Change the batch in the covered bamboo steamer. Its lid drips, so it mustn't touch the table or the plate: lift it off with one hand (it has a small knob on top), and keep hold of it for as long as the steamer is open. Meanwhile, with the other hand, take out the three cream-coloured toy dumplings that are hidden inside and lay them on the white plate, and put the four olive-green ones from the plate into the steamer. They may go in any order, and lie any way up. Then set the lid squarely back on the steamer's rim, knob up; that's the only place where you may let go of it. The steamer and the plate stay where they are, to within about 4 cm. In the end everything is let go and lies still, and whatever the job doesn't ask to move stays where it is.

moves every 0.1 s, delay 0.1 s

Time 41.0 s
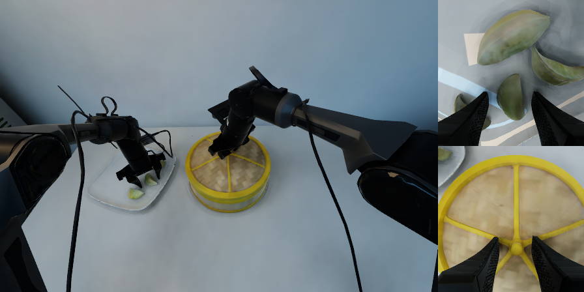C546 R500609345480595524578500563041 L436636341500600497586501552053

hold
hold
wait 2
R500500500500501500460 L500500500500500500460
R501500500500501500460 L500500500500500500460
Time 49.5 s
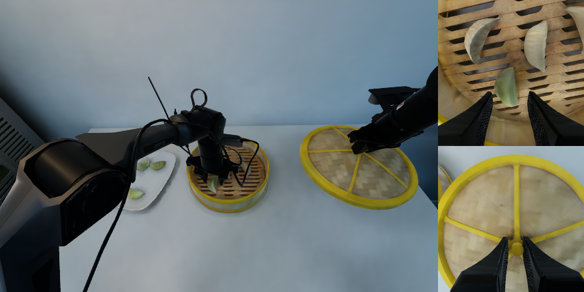C546 R581592331495595531599501512018 L492623334502600503597499476048

L517475518510500497508
L512482514507500498500
L507487511505500499500
L505491509504499500500
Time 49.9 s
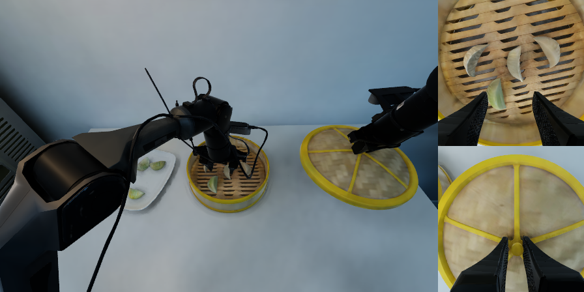C546 R581592331495595531599501512018 L497618338505599510597497476056

L505494508503499500500
L505495508503499500500
L505495507503500500500
L503495506
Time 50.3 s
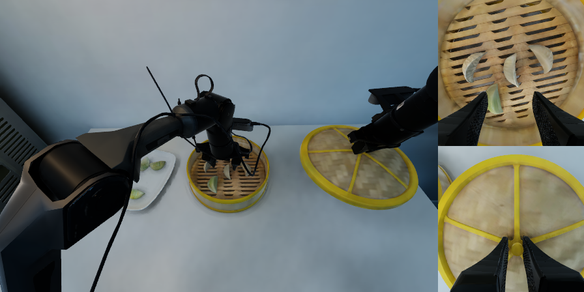C546 R581592331495595531599501512018 L499616340506599513597497475056

L501495504
L500496504
L500496503
L500496503
L500496503
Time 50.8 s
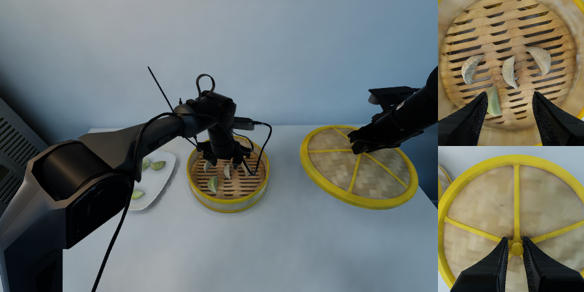C546 R581592331495595531599501512018 L500616341507599514597497475056

L499497502
hold
hold
hold
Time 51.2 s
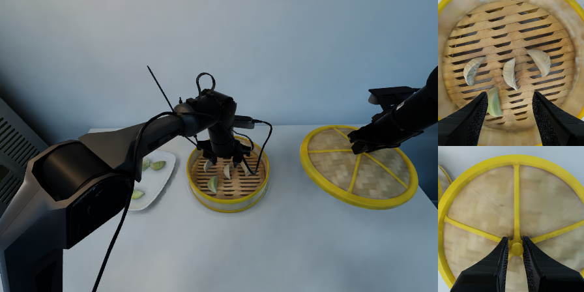C546 R581592331495595531599501512018 L500615341506599515597498475056

hold
hold
L501512505499497501500
L502525509497494502500
L502536510495493503493
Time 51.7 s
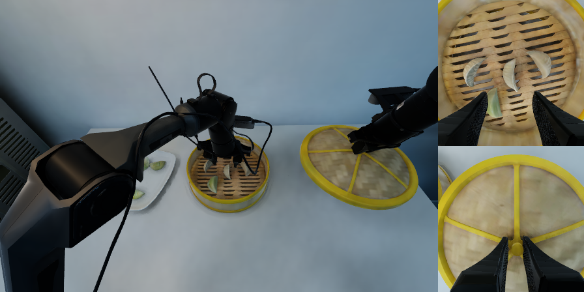C546 R581592331495595531599501512018 L500618343505599514598498478056

L501540509495493503493
L499535507496495503500
L499529505498497502500
L499517504
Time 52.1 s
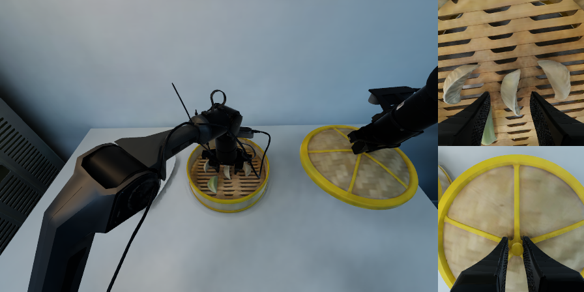C546 R581592331495595531599501512018 L500631344500600508599502484049

L500507504
L500505504501499499460
L500505504501499499460
L499505503500500500467
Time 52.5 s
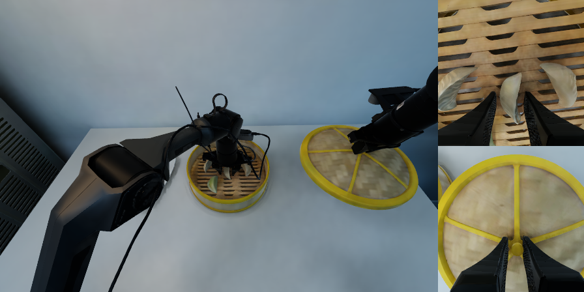C546 R581592331495595531599501512018 L501631344500600509599501484027

L498505502500500500481
L499505502500500500481
L499504502500500500481
L499491501502500499490
L499478500504500497490
L499465499505500496490
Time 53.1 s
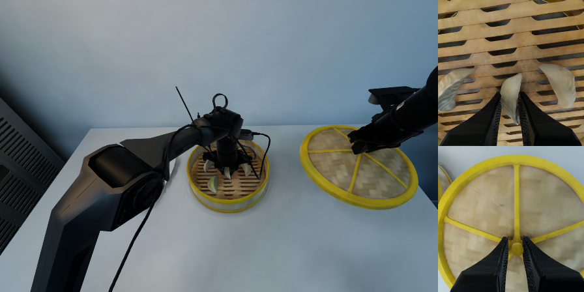C546 R581592331495595531599501512018 L501631345501600509599501484021

L499452499506500495490
L500459500505500496490
L498473498503500498490
L497485496
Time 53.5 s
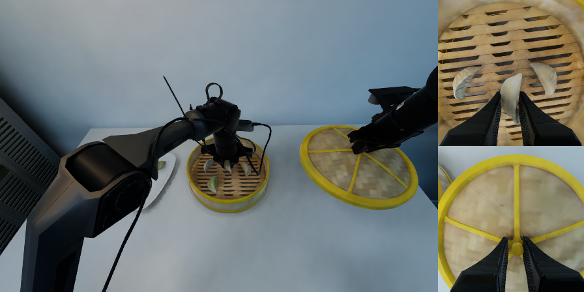C546 R581592331495595531599501512018 L501622345505599515599498484021

L497488496
L498488497
L498488497
L498490498
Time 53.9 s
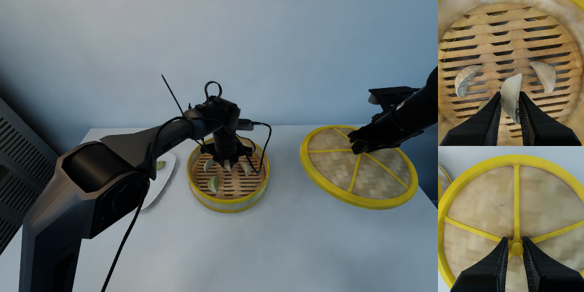C546 R581592331495595531599501512018 L501621345505599515599498484021

L499494499
L499498499
hold
hold
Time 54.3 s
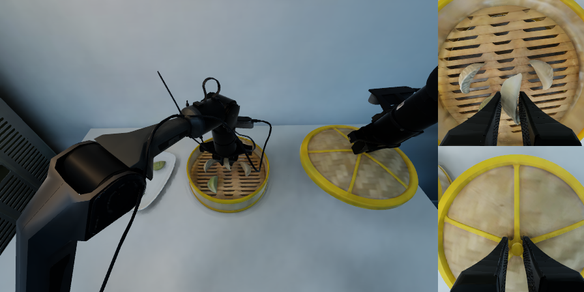C546 R581592331495595531599501512018 L501619345505599515599497484021

hold
L494491499
L487482498501499499490
L475483498499493499490
L467488499497488498490
L462495499496484498490
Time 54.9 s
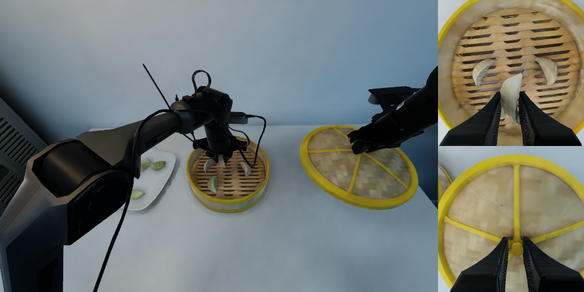C546 R581592331495595531599501512018 L495614344505599516599497488021

L461498498496482497490
L462499498496481497490
L464500499497481496490
L465500501497481496490
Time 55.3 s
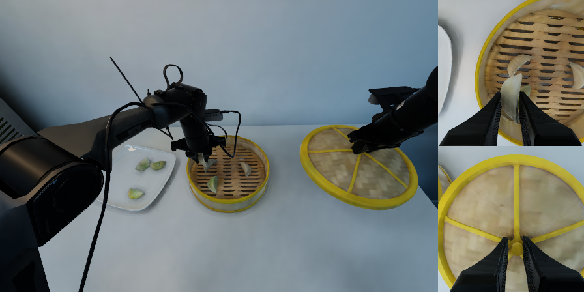C546 R581592331495595531599501512018 L479613343502599511599497510021

L465500501498481496490
L465500501498481496490
L464500501498481496490
L464500502498481496490
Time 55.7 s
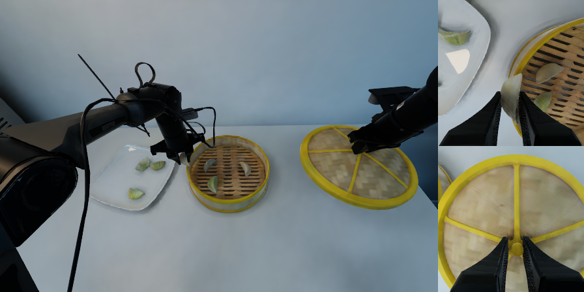C546 R581592331495595531599501512018 L467613343501600509596496528021

L464500502498481496490
L464500501498481497490
L464500501498481497490
L464501500498481498490
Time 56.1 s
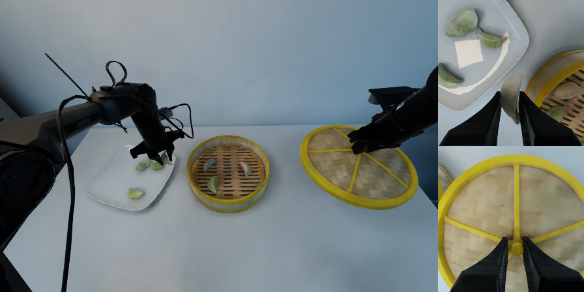C546 R581592331495595531599501512018 L453613343502600507588495548021

L464501499497481498490
L463501499498481498490
L463501499498481497490
L463502498498481497490
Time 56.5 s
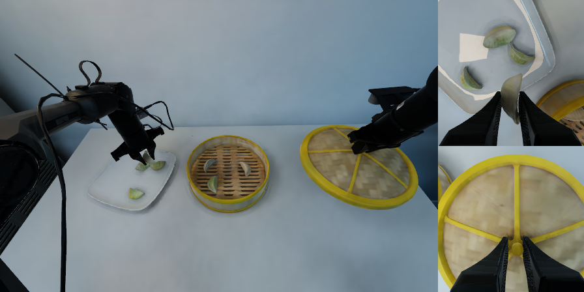C546 R581592331495595531599501512018 L439613344501600506576496565021

L464503498498481498490
L465508498498481498490
L465512499497481498490
L467521499496481499490
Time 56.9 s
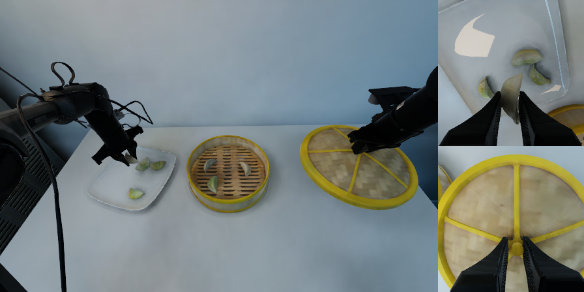C546 R581592331495595531599501512018 L426613343501600505560496580021

L470529499494481499490
L477536500495481499490
L482540502496481499490
L488541503498485500490
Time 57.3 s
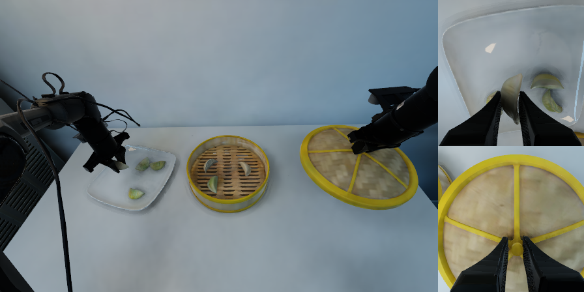C546 R581592331495595531599501512018 L415622342501600499540501592021

L493541502499490500490
L497535502500495500490
L498530502
L499520502500499500521
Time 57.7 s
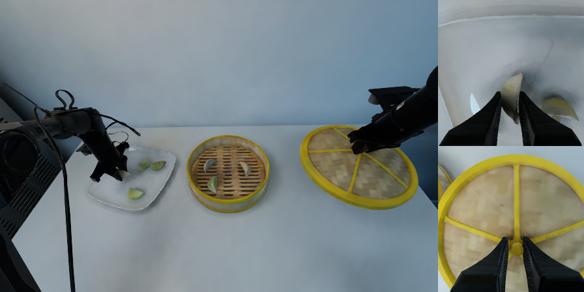C546 R581592331495595531599501512018 L414631342501600498533502594021

L500513502500499500521
L500508501500499500514
L500507501
L500507500
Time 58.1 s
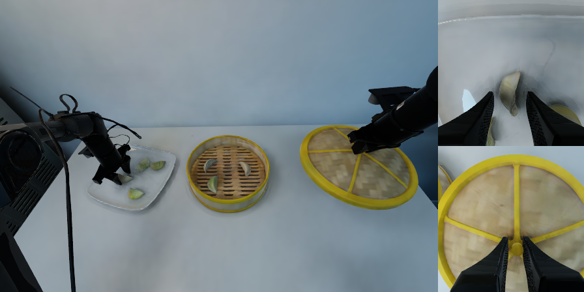C546 R581592331495595531599501512018 L413634343501600498532501595040

L500507500
L501496499
L502483498
L507475493499501499500
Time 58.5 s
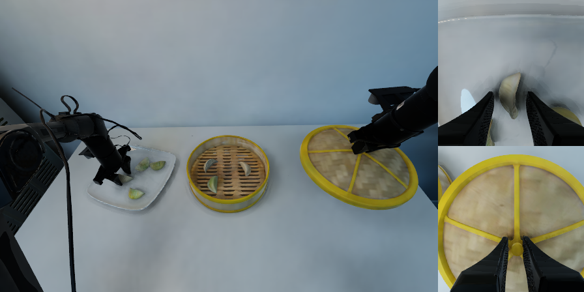C546 R581592331495595531599501512018 L413634342501600498532502595040

L512468490500504500500
L518469485501506500506
L522474481500508500506
L518484484499506500500
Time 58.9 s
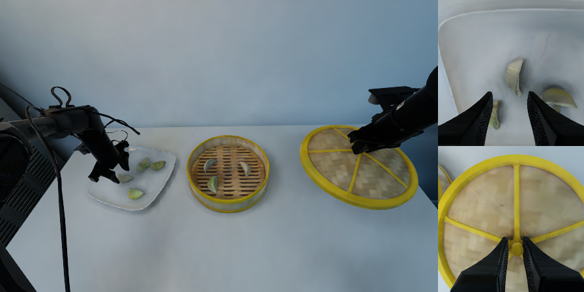C546 R581592331495595531599501512018 L416626339501600499534501594044

L516488485499506500500
L516490485500506500500
L516490485500506500500
L512491489500505500500
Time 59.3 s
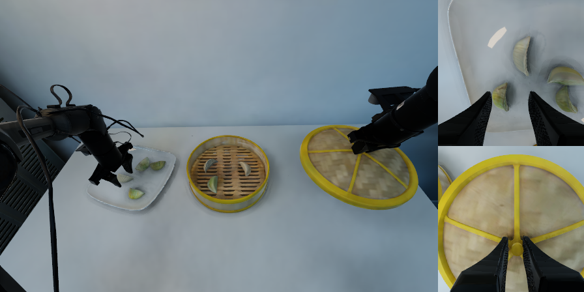C546 R581592331495595531599501512018 L422623334501600498539502592045

L510492491501505500507
L510493492501505500507
L510494492501505500500
L510494494501504500500
